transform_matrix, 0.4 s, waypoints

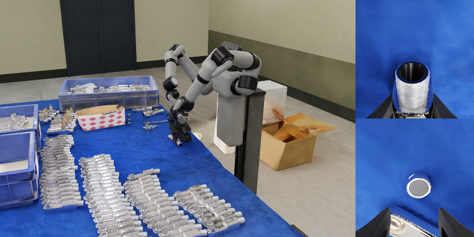R 286 -28 47, 1 3 -100, -67 75 1, 39. L 321 71 23, 3 -29 -96, 100 7 1, 28. Camera 910 1703 780, -32 -88 -34, -94 34 0
right matrix: -0.746 -0.666 0.010 0.286 -0.666 0.746 0.029 -0.028 -0.027 0.015 -1.000 0.047; gripper: 0.039
left matrix: -0.062 0.998 0.031 0.321 0.955 0.068 -0.287 0.071 -0.289 0.012 -0.957 0.023; gripper: 0.028

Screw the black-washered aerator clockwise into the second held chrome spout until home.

right matrix: -0.905 -0.425 0.002 0.286 -0.425 0.905 -0.004 -0.031 0.000 -0.005 -1.000 0.046; gripper: 0.040
left matrix: -0.062 0.998 0.030 0.321 0.955 0.068 -0.287 0.071 -0.288 0.011 -0.957 0.023; gripper: 0.016
